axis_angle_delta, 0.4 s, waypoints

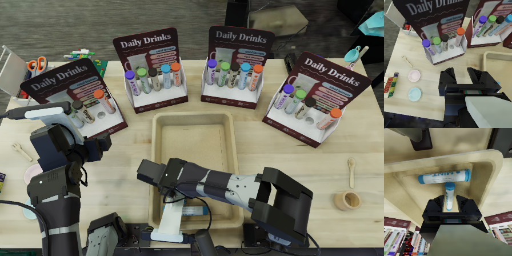R 147 53 28, 10 0 -100, 7 100 0, 42. L 268 318 186, 70 10 -71, 14 -99 -1, 49. Camera -13 3 844, 43 1 -90, 0 -100 -2

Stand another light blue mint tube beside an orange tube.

right position: -0.2 -0.3 -0.7; rotation: -0.07 0.33 -0.94 1.3; gripper: 4.4
left gripper: 5.0
